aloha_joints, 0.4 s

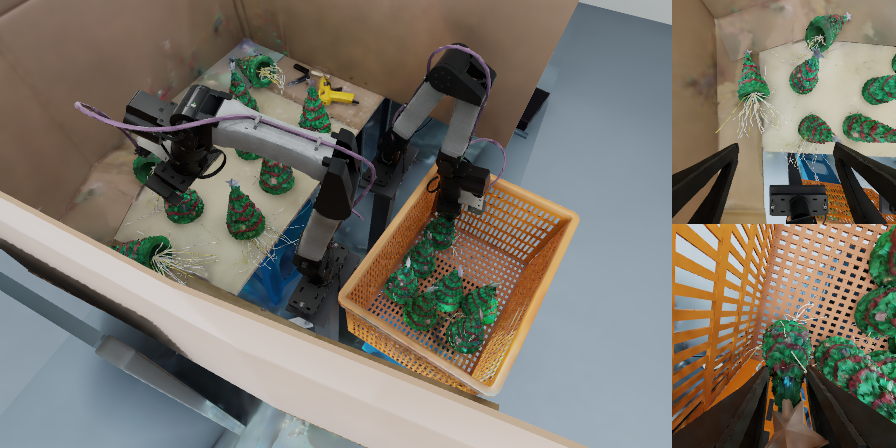R joints 176 110 20 12 -3 -13, -226 -202 -90, -23 -3 -97, -16 99 0, 34. L joints 14 76 90 -79 6 12, 278 259 301, 44 -1 -90, 1 -100 1, 90. Camera -235 586 968, 24 -48 -85, -89 -45 0
[0.238, 1.319, 1.575, -1.378, 0.112, 0.208, 1.00, 3.069, 1.918, 0.356, 0.216, -0.049, -0.229, 0.38]

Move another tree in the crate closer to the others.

[0.238, 1.319, 1.575, -1.378, 0.112, 0.208, 1.00, 3.067, 1.914, 0.359, 0.214, -0.058, -0.238, 0.00]
